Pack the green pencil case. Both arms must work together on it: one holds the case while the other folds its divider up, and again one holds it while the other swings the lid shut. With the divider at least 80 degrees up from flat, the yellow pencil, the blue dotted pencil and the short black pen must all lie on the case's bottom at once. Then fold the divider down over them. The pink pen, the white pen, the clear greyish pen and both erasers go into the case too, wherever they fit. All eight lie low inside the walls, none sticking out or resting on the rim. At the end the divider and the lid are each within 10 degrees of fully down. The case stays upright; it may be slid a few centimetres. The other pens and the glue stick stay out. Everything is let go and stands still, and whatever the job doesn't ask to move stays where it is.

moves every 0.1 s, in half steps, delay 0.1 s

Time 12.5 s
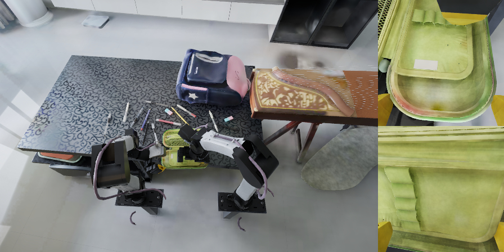C559 R502731339483598498598517501094 L470729340575566505509498400087

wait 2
R500498502500494500500
R500498502500490500500
R491498503500490500500
R483496503500492502500
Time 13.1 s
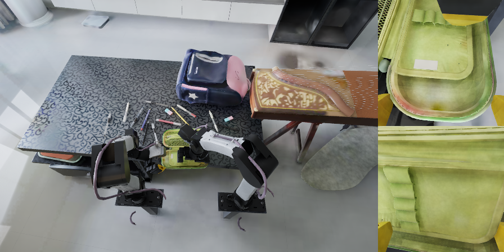C559 R502731338483599497599517502094 L470729340575566505509498400087

R483494503500494502500
R482488507501494504500
R484482509503496505500
R484480509503496505500
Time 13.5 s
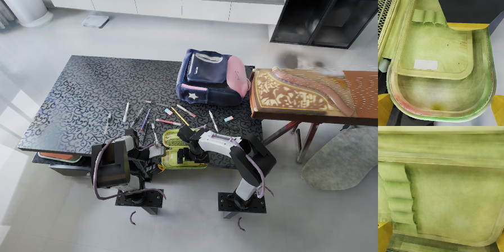C559 R502733337485599496599516504094 L470729340575566505509498400086

R484474509503496507500
R484466507503496509500
R484458509506498513500
R484452511509498518500
R485446514510498522500
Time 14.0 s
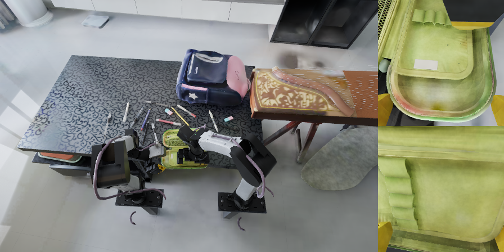C559 R502731337484599495599516504094 L470729340575566505509498400086

R485446514512498525500
R484448511511498526500
R486450512511498526500
R485450514509498526500
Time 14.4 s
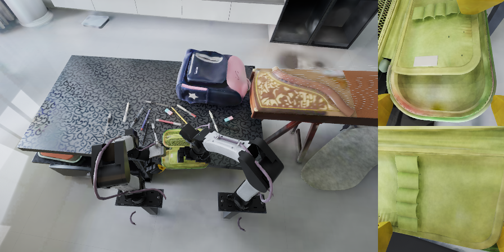C559 R502727337478598499598522504094 L470729340575566505509498400086

R485452514509498526500
R485452514509498526500
R485454514511496526500
R485454514511496528500
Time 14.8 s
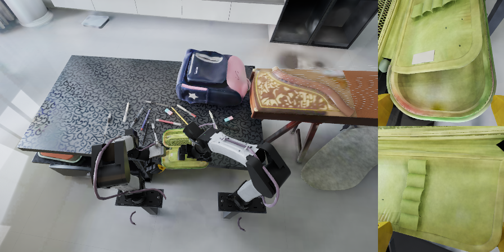C559 R502722339470595503595530502094 L470729340575566505509498400086

R487454514509496528500
R487454516509496526500
R487454516509496526500
R487456516509496526500
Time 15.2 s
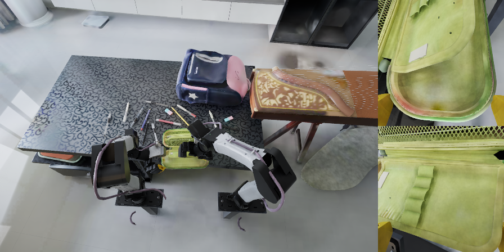C559 R502719341463593507593537502094 L469729340575566505509498400086

R487456516509496526500
R489458516509496526500
R489460514509496526500
R489460516512496525500
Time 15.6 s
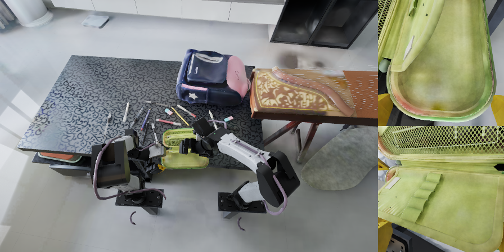C559 R502716344456589511589545501094 L469729340575566505509498400086

R489462518513498521500
R490466521510498514500
R496472524506498509500
R497474530507500505500
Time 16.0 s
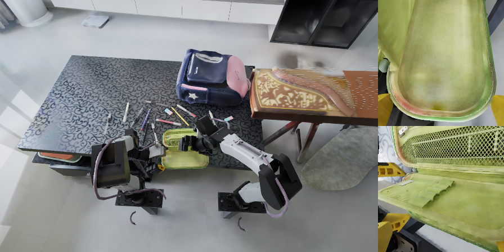C559 R500713346449585514586551503094 L469729340575566505509498400086

R495472538507498505500
R492470543507498505500
R492470545509498506500
R493472539507498505500
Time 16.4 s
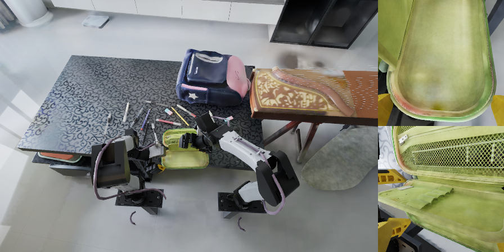C559 R500713350449585514586551502094 L469729340575566505509498400086

R495472530507498505500
R495472530507496505500
R496474532507496505500
R496478534507498505500
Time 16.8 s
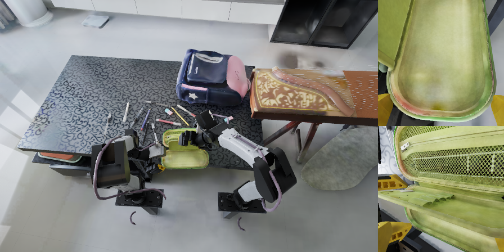C559 R500713352449585514586552502094 L469729340575566505509498400086

R496478532507498505500
R495476528507498505500
R495472526509498506500
R494470523509498506500
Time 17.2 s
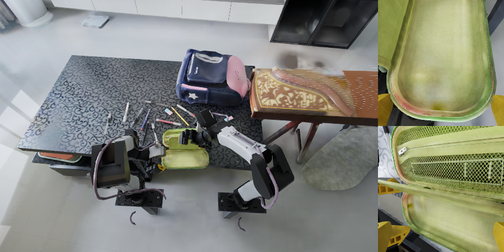C559 R500714354449585514586551502094 L469729340575566505509498400086

R494470523509498506500
R494472523509498506500
R494472521509498506500
R497480516505498505500
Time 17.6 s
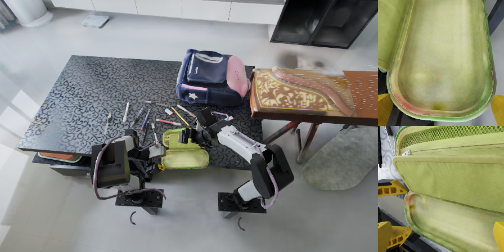C559 R500712355448584515585552503094 L469729340575566505509498400086

R499486508
R499492504
hold
hold
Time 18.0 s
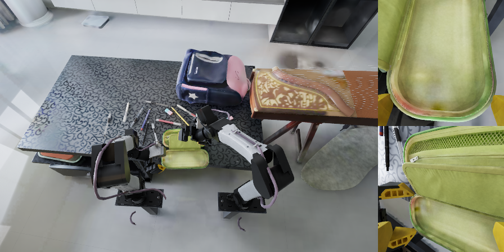C559 R499710357446583516584554505094 L469729340575566505509498400086

hold
hold
R500502498500500500460 L500500500500500500514
R500502498500500500460 L500500500500500500508
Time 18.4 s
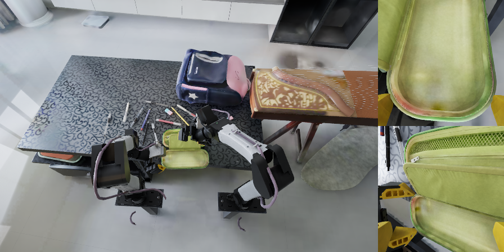C559 R499710357446583516584554505084 L469729340575566505509498400088

R500502498500500500460 L500500500500500500505
R500502498500500500468
R500502498500500500479
R500502498500500500494
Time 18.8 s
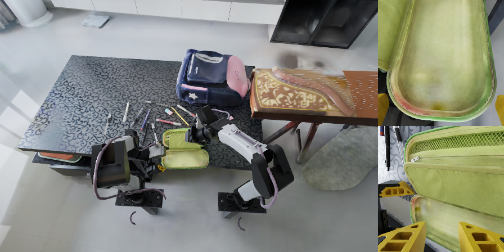C559 R499710357446583516584554505026 L469729340575566505509498400094

hold
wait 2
R516488499 L489490516508496501500
R533474500 L480480533514492502500
R523468516503496496500 L462458530514492502500
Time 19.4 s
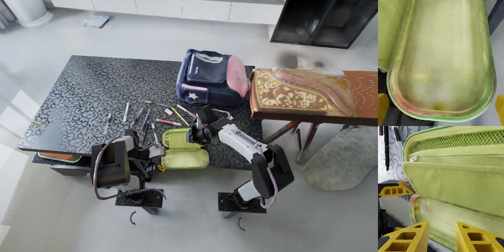C559 R501711356447584515585553503023 L469729341575566506509498400094

R499460536509490494500 L445438525514494502500
R482464545513486494500 L442436518516500503500
R482482552508484487500 L450454542516492515500
R484490556508484481500 L458472562512480525500
